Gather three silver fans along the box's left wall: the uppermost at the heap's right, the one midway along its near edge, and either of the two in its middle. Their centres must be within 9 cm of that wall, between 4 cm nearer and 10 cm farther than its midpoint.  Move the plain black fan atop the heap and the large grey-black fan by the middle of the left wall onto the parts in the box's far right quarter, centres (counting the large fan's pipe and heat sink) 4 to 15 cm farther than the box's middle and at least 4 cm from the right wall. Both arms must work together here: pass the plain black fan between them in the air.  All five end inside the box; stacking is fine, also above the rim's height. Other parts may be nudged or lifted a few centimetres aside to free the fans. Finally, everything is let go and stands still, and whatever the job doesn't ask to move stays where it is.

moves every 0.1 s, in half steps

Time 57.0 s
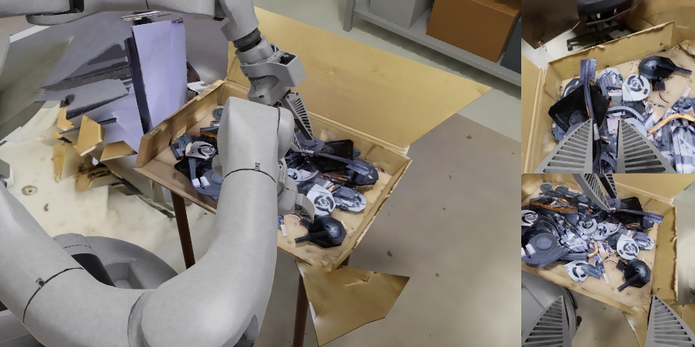C553 R507735405515594531597491479118e483648306 L522753462544584468438503421033e403662488

L453500509527542503508
L457504507528542502508
L458516505527542503515
L459522504527544503512
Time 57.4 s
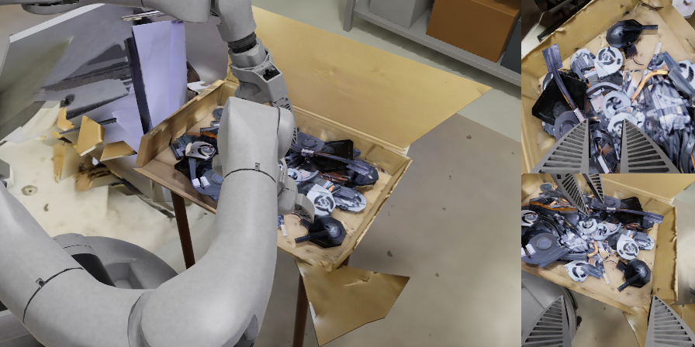C553 R507735405515594531597491479118e483648306 L511758463531592474415514449047e403657490

L464524503527542503516
L464526503524540504511
L476518500518528502510
L486510500512520501505
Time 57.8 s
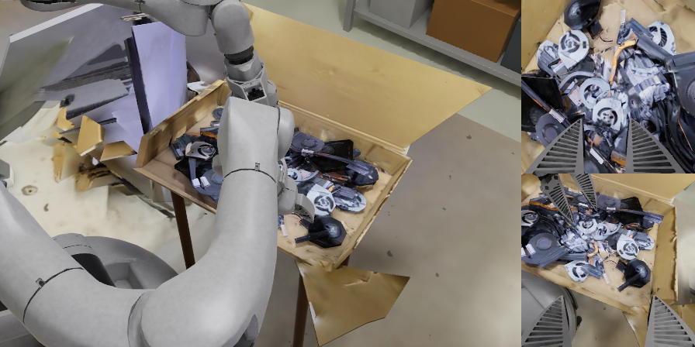C553 R507735405515594531597491479118e483648306 L504763464523596482405517473062e404655489

L496502499504510501500
Le506486499
Le503488499
L506494499
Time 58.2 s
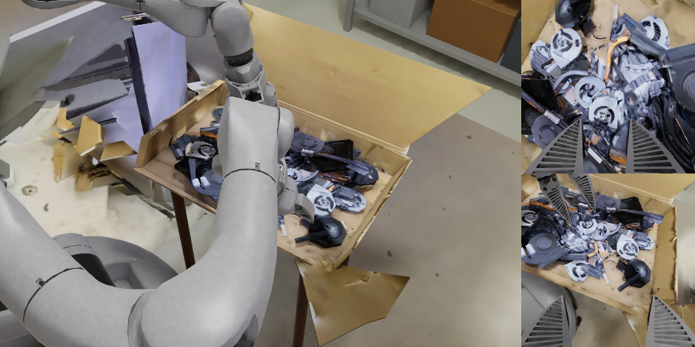C553 R507735405515594531597491479118e483648306 L503764464522596483405517476063e405653489

L506496499
L504496498
L504496498
L504496498
L503496499
L503496499
L504496498
L504496498
L504496498
L504496498
L509514497
L513534495501500498500
L511544491
